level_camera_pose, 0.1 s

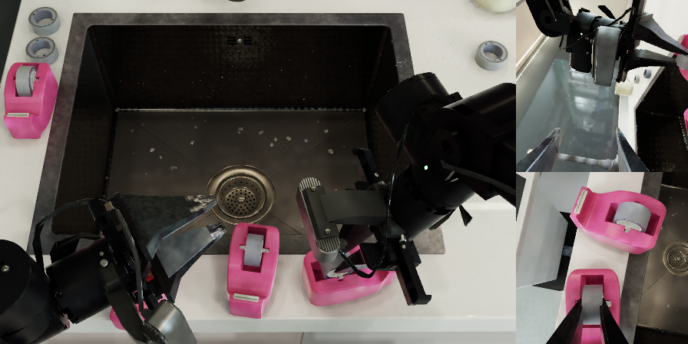R 98 622 265, -47 87 -12, -22 2 98, 18. L -45 515 256, 87 -6 49, 11 99 -8, 49. Camera 686, 1 86 51, 100 -1 0
R525656316453587488478502598018 L489629314587494549511599492049

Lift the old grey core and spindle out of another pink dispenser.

R524648316450586489482502598004 L489629314587494548511599492050
